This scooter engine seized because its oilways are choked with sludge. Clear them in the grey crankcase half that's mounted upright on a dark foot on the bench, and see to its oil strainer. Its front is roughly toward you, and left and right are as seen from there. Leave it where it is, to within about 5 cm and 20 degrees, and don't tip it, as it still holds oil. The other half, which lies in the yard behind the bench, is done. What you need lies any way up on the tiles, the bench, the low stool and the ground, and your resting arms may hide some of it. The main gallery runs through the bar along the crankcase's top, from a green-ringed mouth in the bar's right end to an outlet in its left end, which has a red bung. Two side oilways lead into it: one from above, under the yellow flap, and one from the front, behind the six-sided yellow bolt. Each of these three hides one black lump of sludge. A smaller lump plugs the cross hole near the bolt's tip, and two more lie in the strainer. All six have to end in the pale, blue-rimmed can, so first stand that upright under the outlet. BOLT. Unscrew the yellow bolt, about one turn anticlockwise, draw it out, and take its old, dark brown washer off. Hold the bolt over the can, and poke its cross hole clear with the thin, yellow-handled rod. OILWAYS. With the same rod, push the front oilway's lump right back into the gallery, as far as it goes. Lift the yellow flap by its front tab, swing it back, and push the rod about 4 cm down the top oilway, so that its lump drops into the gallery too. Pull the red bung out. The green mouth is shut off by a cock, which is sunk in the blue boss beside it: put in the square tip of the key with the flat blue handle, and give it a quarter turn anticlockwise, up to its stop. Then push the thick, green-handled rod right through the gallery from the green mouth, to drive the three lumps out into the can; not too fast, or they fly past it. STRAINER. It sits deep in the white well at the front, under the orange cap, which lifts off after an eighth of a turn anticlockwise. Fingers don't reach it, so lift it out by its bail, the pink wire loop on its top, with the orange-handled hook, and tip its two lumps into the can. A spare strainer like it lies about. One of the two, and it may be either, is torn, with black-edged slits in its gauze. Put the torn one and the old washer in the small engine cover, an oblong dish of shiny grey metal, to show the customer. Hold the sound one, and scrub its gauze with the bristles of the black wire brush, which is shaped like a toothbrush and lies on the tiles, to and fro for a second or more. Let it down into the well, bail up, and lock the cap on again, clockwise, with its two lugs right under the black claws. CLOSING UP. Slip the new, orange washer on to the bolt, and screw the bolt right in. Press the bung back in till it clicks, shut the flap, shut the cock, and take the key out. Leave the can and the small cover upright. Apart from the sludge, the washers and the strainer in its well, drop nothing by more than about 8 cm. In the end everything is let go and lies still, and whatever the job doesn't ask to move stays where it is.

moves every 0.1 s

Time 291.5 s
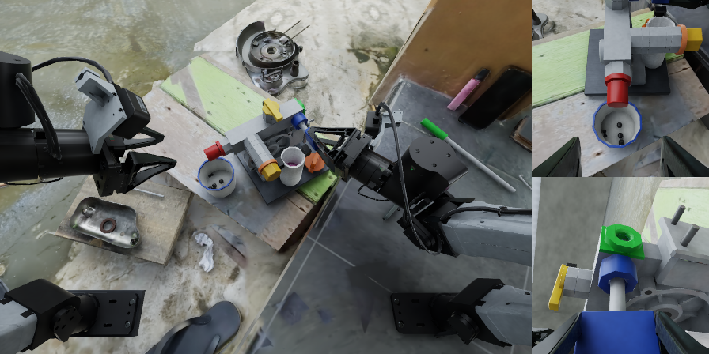C567 R523605312424513564526596511045 L461589294567563539551499414050

R500489499496498515490
R500489499496498516490
R500489499496498515490
R500489499496498515490
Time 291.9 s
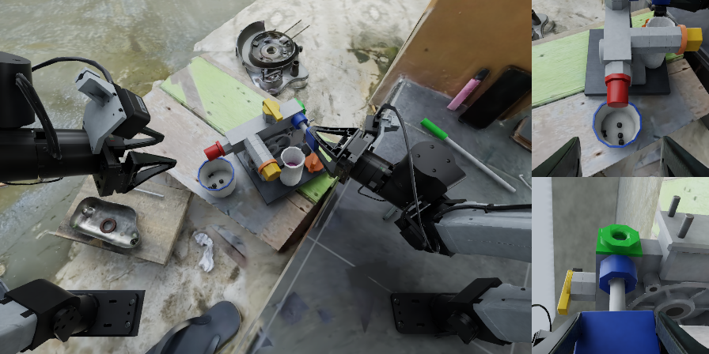C567 R523605312424508564515599504045 L461589294567563539551499414050

R500490499496499515490
R500490499496499515490
R501491499496499514490
R501494499495499513490
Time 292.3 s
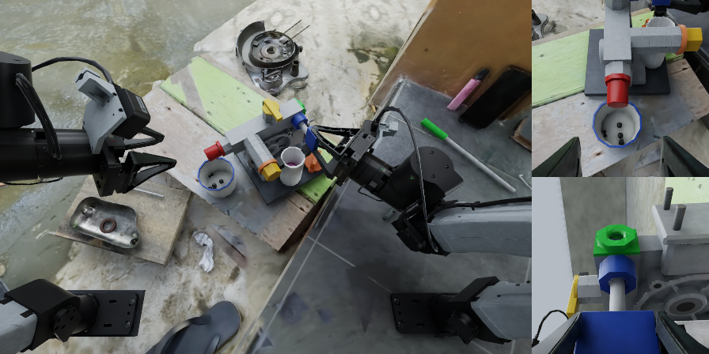C567 R523605312423503564501600496045 L461589294567563539551499414050

R501495499495499512490
R501497499494499512490
R500499498492499512490
R501500499491500513490
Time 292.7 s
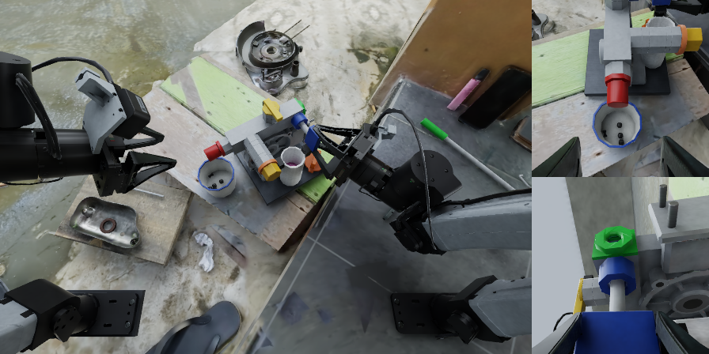C567 R523606312423500564492599491046 L461589294567563539551499414050

R501500499492500510490
R500500500500500500490
R500500500500500500490
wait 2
R500500499501500498490
R501500498502500496490
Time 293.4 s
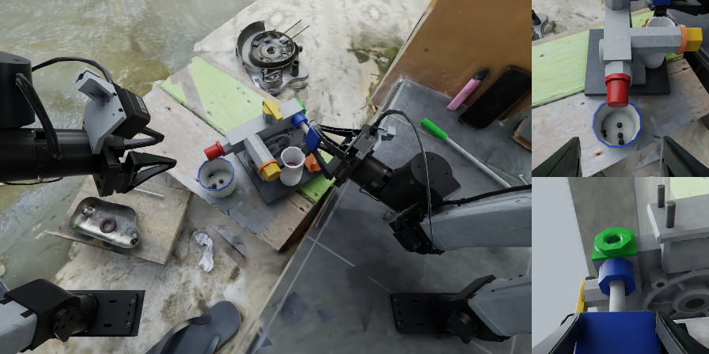C567 R523606312423499564490599490045 L461589294567563539551499414050

R502500496504500493490
R503500495505500491490
R505500492505499492490
R506500490504499494490
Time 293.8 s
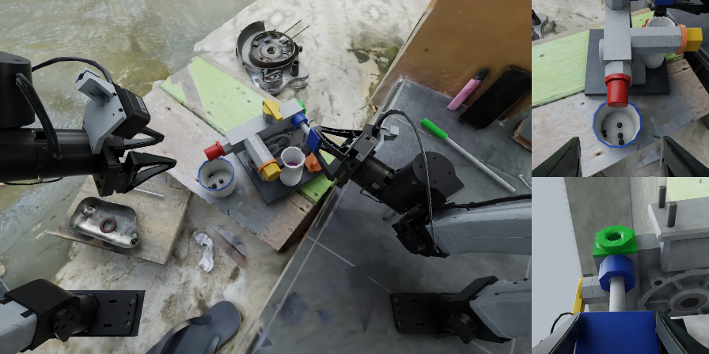C567 R524606311424501565495600493045 L461589294567563539551499414050

R504501491503499496490
R503501492503499497490
R504499492503499497490
R504499494503499497490
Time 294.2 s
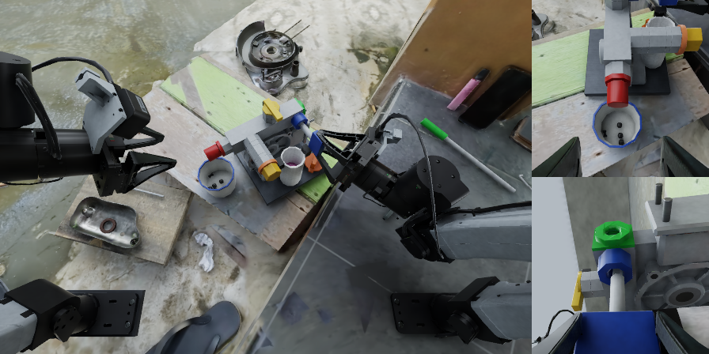C567 R525606309424502565497600493045 L461589294567563539551499414050

R503499495502499497490
R501499497502499498490
R500499497503499498490
R501499497503499498490
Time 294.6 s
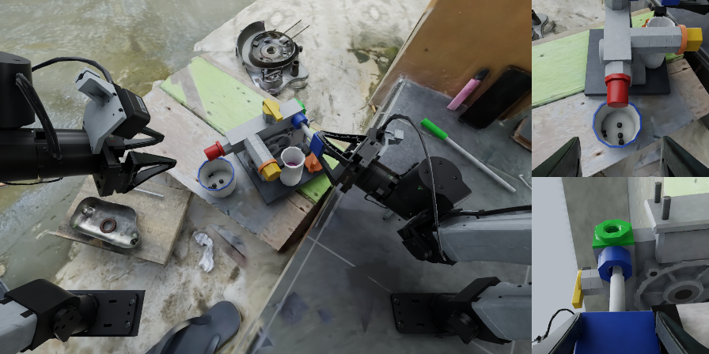C567 R525606309424503565497600493045 L461589294567563539551499414050

R501499498503499498490
R501499498
R500499497
R500499497
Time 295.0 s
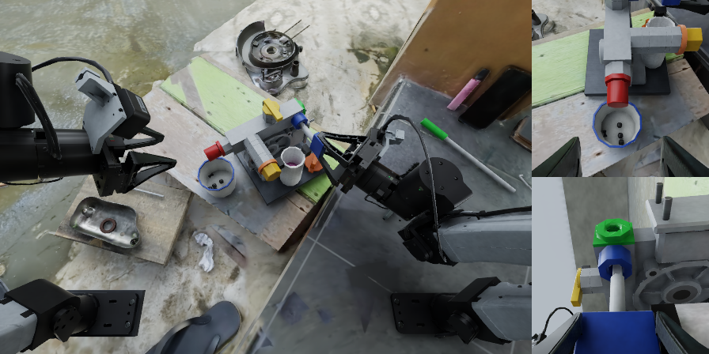C567 R525606308424503565499600495045 L461589294567563539551499414050

R499499498
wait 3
R501499497
R502499495
R505504490498499499490
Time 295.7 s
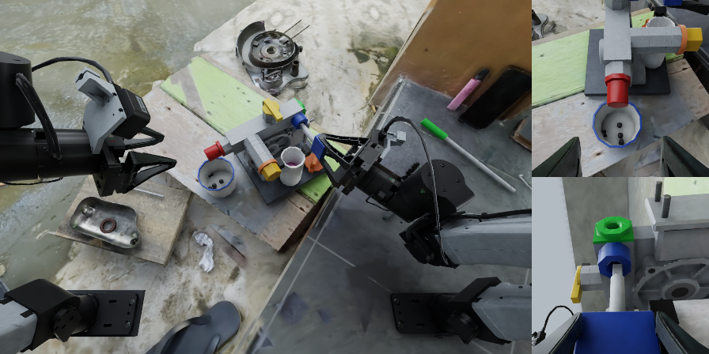C567 R526606307424503565500600495045 L461589294567563539551499414050

R507509486497499497490
R509520486494499491490
R512524490495500486490
R522531496496501476490
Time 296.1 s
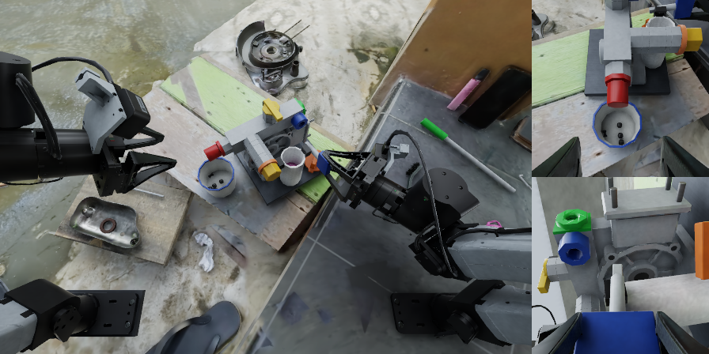C567 R530614302425517563511598486045 L461589294567563539551499414050

R532536502497503468490
R543527511504505461490
R548519517509506456490
R551503527517508455490
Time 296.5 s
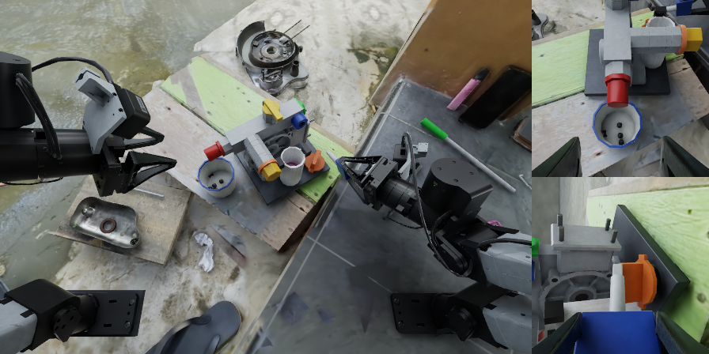C567 R543622305439540568544589487045 L461589294567563539551499414050

R552490534522510455490
R554484538524511454490
R554476541526513454490
R554470543527514454490
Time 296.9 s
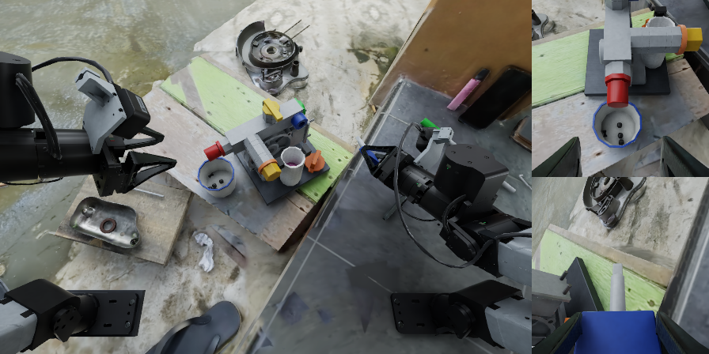C567 R559622313465547581577564497045 L461589294567563539551499414050

R554466543528515455490
R554468541527516456490
R552466540527516457490
R547485533516512460490
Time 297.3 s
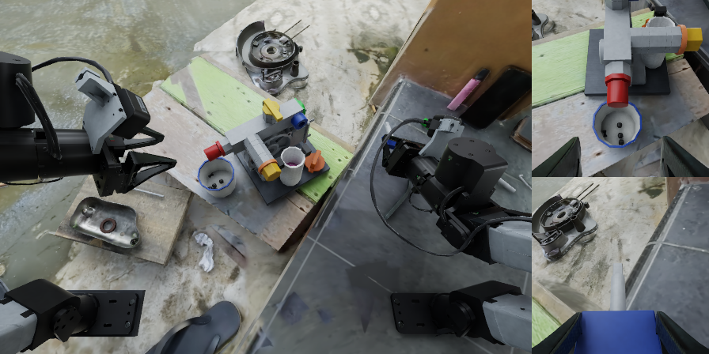C567 R573623321493544590597525495045 L461589294567563539551499414050

R542506527506509463490
R529520518494505476490
R516525513487502489490
R508508517491502498490
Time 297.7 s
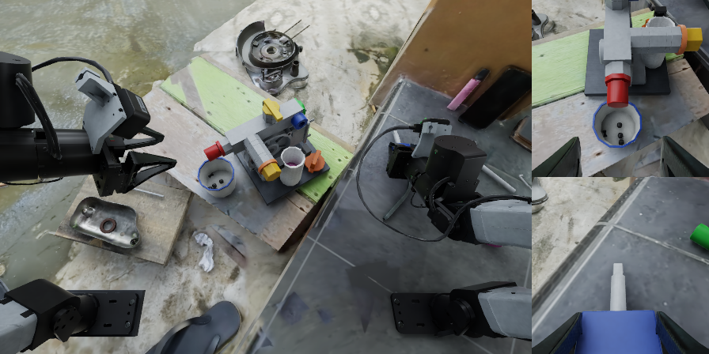C567 R582634323507553584600500491045 L461589294567563539551499414050

R505502520495503501490
R503501517498502502490
R501501514501502502490
R501501509502502502490
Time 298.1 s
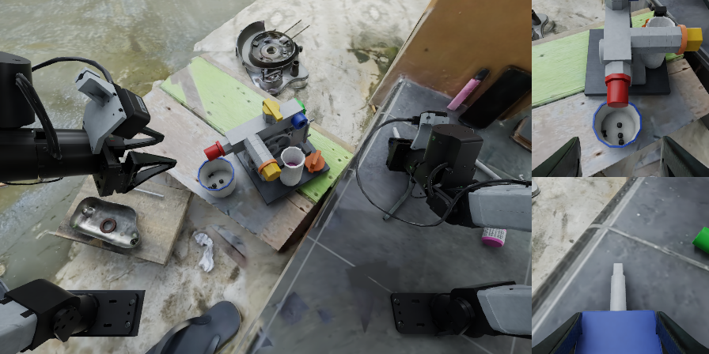C567 R583635327509557582600499490045 L461589294567563539551499414050

R501501506
R501501505
R501501504
R501501504500502501517
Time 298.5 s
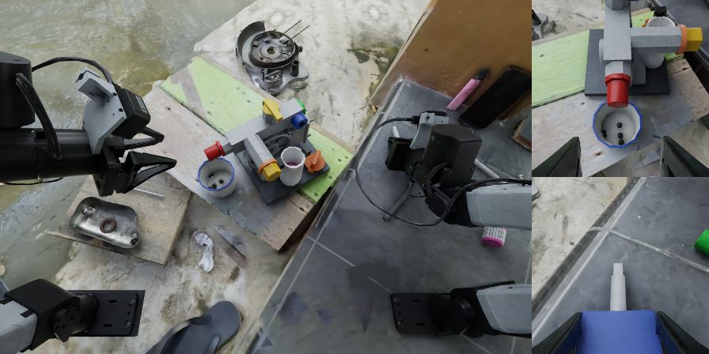C567 R583636328509556582600499490046 L461589294567563539551499414050

R501501504500502501517
R501500503500502501516
R501494506
R500490507504501501500
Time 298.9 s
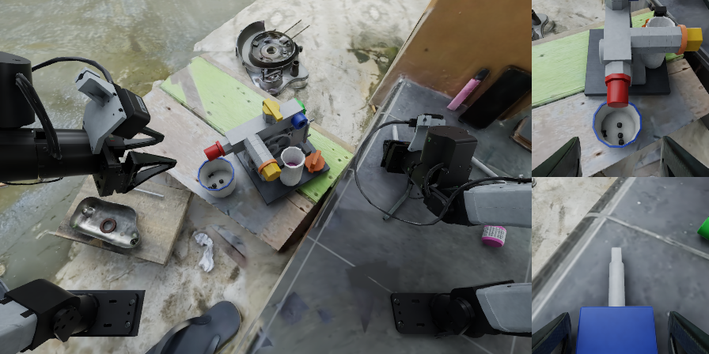C567 R583638327509559580599499490061 L461589294567563539551499414050

R500490507504501501500
R501492505503501500500
R501494503
R501494503
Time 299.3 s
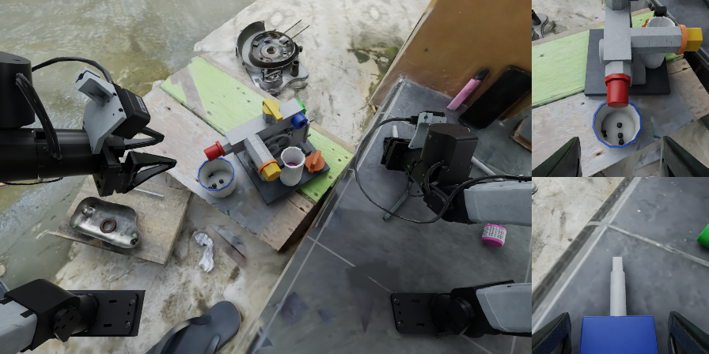C567 R583637328509558581599500489061 L461589294567563539551499414050

R501495502
R500496502
R500496502
R500496501
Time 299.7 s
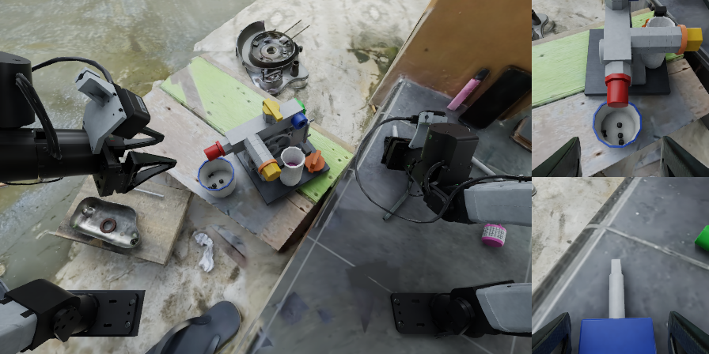C567 R583637328510558581599500488061 L461589294567563539551499414050

R500497501
hold
hold
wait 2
R500509484492500501500
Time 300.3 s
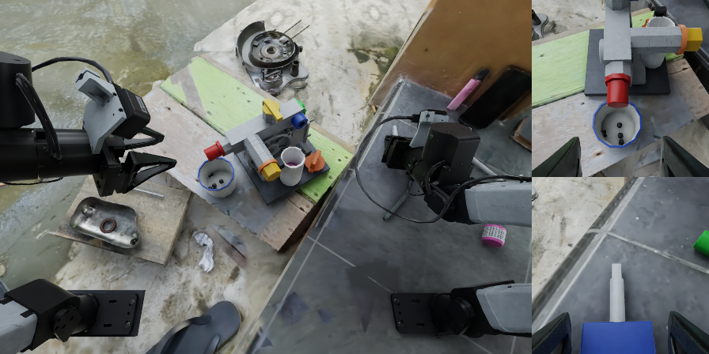C567 R583636329509557582599500488061 L461589294567563539551499414050

R501516469485501501500
R506512452482507510500
R510511438481513519500
R520513440482520530500
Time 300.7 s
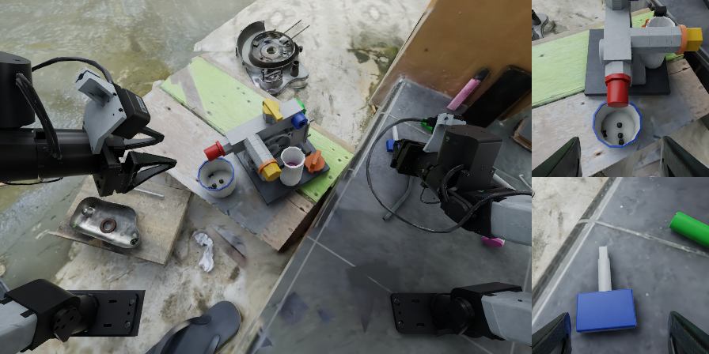C567 R586631320510561578598510480061 L461589294567563539551499414050

R525516448483524537500
R528523454482527540500
R525525454482527542500
R523520457484527543500
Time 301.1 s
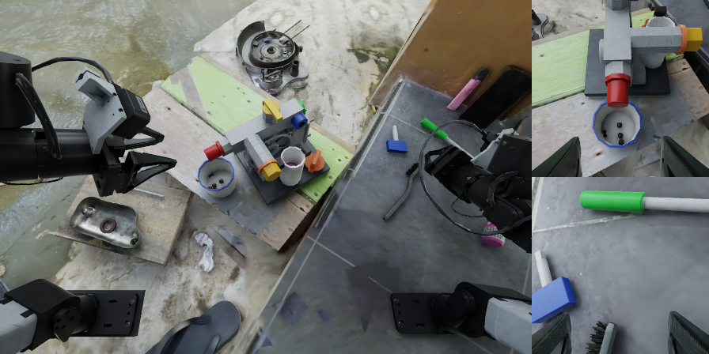C567 R601631309510571569577538449061 L461589294567563539551499414050

R523512462487527543500
R524506467489528542475
R524504469490528541475
R524505468489528542486
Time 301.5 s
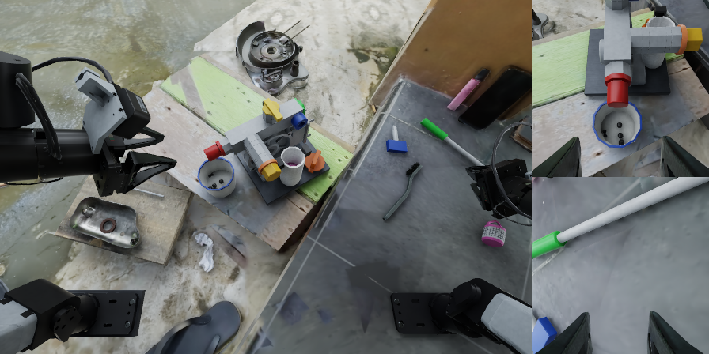C567 R617630300508578562536556425037 L461589294567563539551499414050

R523508467489528543500
R522508466489529543500
R521506467489529543500
R520505468489530544500
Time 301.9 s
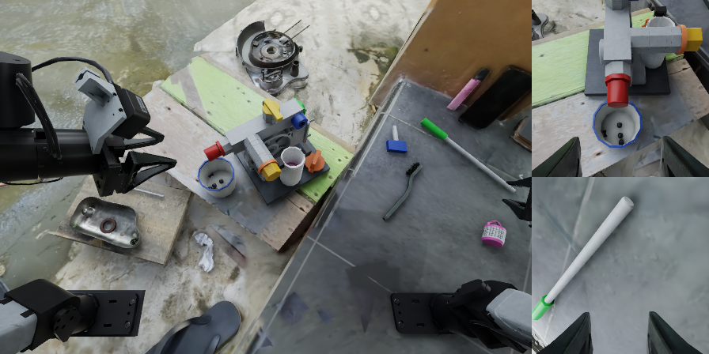C567 R632630292502584555493555417036 L461589294567563539551499414050

R519503468490530545500
R517502468490531546500
R515501469490531547500
R514499471491531547500
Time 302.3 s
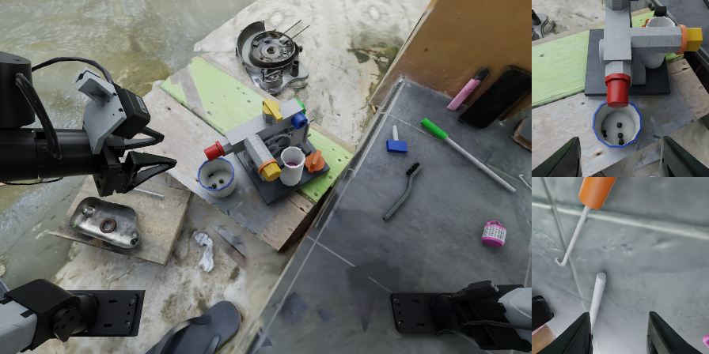C567 R651629282490587549443536426036 L461589294567563539551499414050

R512498472491532549500
R521500474494530543500
R530501478496528537500
R525503484498522527500
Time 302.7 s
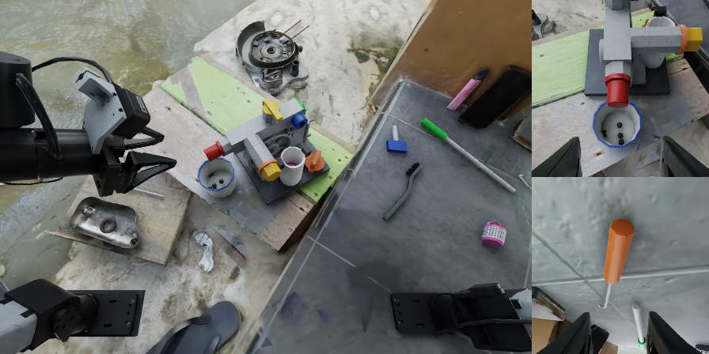C567 R667629275482585549418515445036 L461589294567563539551499414050

R516504490499516521500
R495503497500509518500
R485503501500504516500
R478504502501502515500
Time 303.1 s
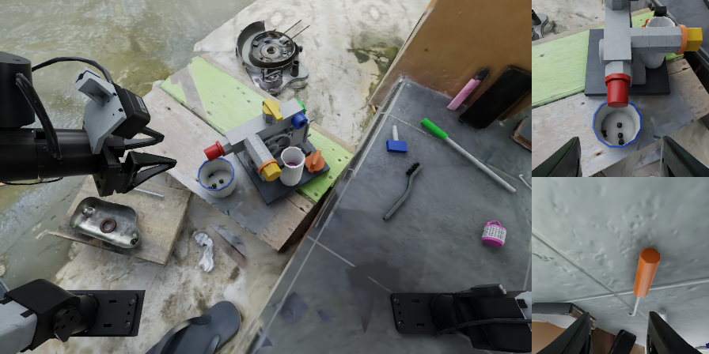C567 R676629272484585550410509456036 L461589294567563539551499414050

R478505502501501514500
R479505502501501514500
R479505503501500513500
R481504502501500512500
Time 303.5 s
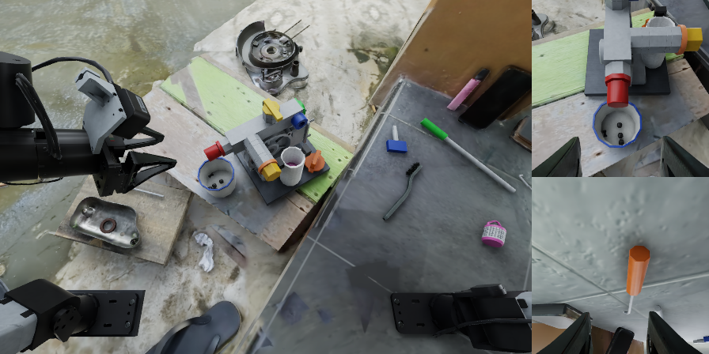C567 R674630272479584551410504457036 L461589294567563539551499414050

R486502501501500509500
R490499501500500506500
R494499501
R498499500
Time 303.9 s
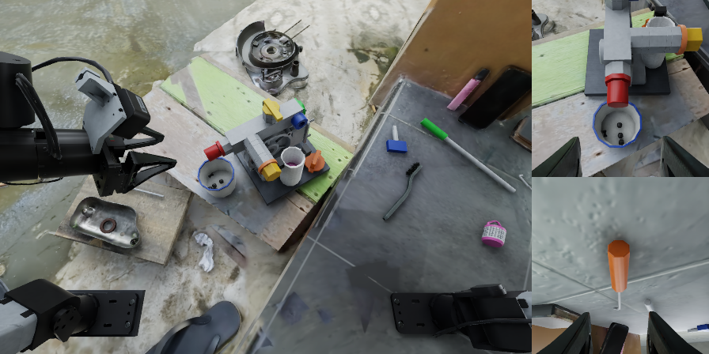C567 R671630272474582551410498457036 L461589294567563539551499414050

hold
hold
hold
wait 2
R511511505495501493500
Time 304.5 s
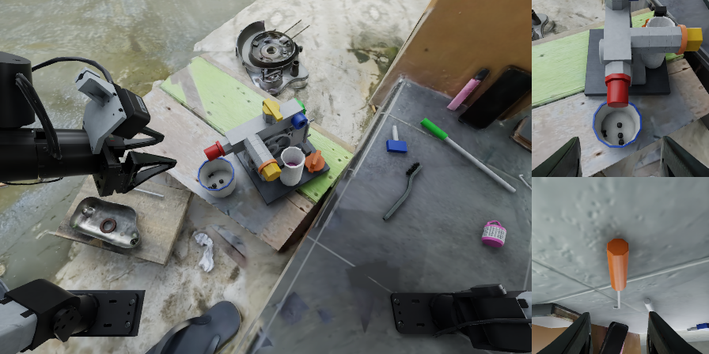C567 R671630272474582551410498458036 L461589294567563539551499414050

R521521509489503486500
R520520508490503487500
R508520509491502490500
R501515508492502492500
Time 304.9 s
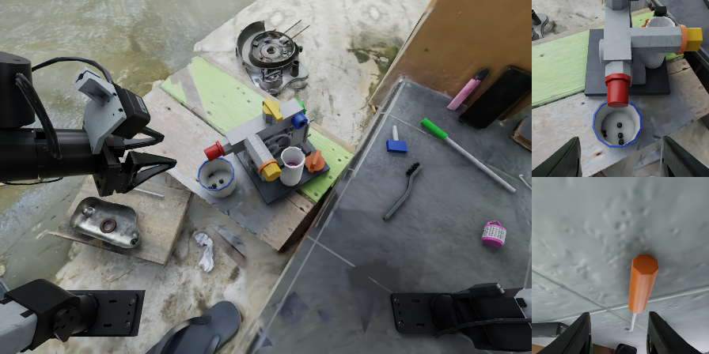C567 R673636276479587544409500458036 L461589294567563539551499414050

R495514508493502494500
R495509510494501494500
R502500506496501492500
R504498502498501493500
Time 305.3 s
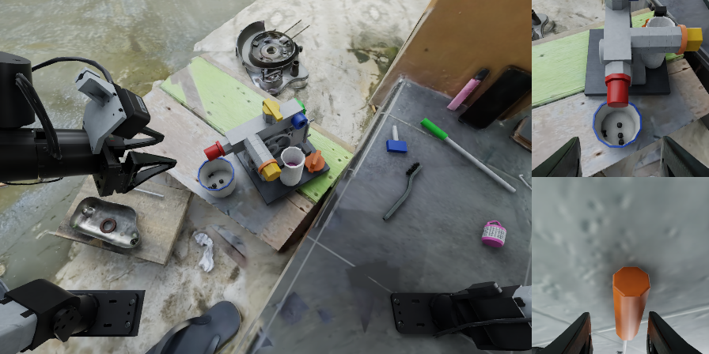C567 R669641280479589539410497457036 L461589294567563539551499414050

R503499500499501494500
R501501500500501496500
R499501501500500497500
R499501502500500497500
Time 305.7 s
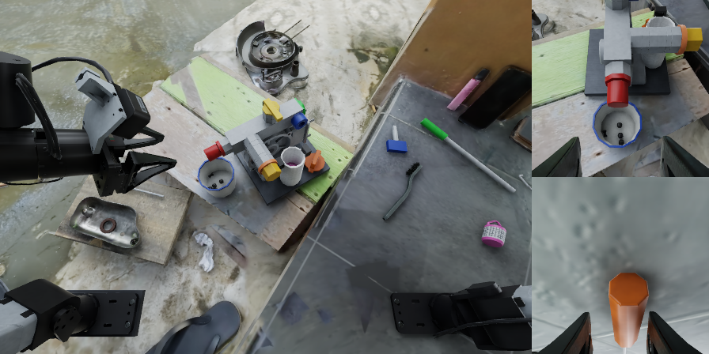C567 R668643280479589539409497458036 L461589294567563539551499414050

R500501502500500497500
R498502501
R499503500500500498500
R499502499
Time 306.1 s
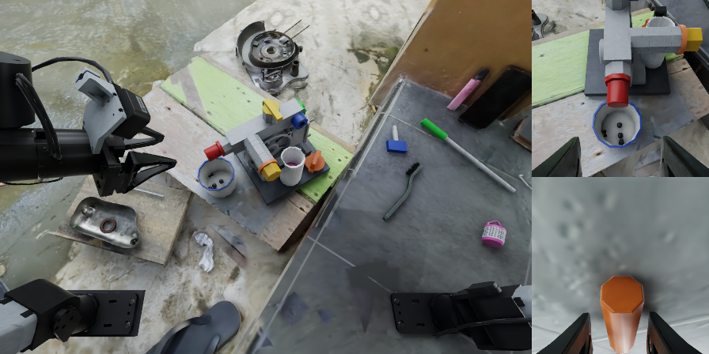C567 R667644280478589539409496458036 L461589294567563539551499414050

hold
hold
hold
R501500499500500497464
R501500499500500497464
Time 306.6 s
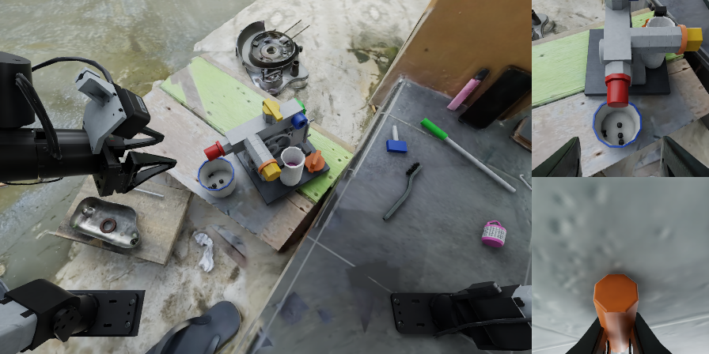C567 R666644281478589540409496458015 L461589294567563539551499414050

R503500499500500497485
R503500499499500497485
R503500499499500498485
R503500499
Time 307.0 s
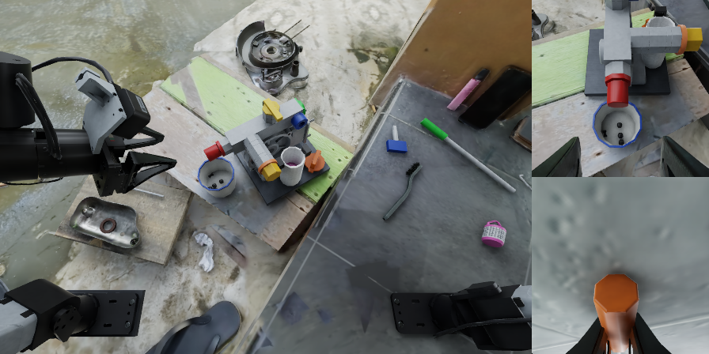C567 R666644281479589540409497458015 L461589294567563539551499414050

R503500499
R503500499
R503500499
R502500499
R502500499
R502500499
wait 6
R493491497499499503490 L500500500500500500506
R485483495498498506490 L500500500500500500506
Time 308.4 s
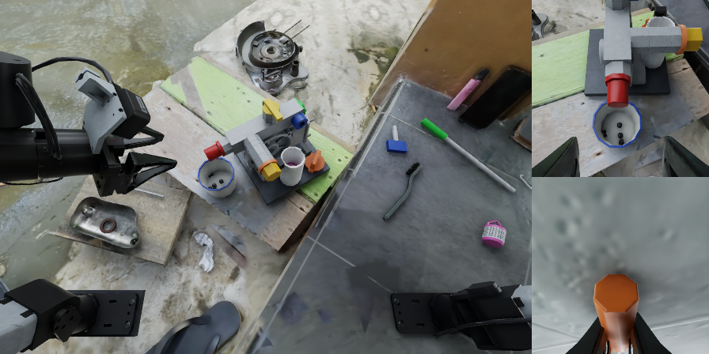C567 R667644281479589540409498458016 L461589294567563539551499414052

R478464499502491503490
R472446505507484500490
R461442514515471492490
R451448520520461487490
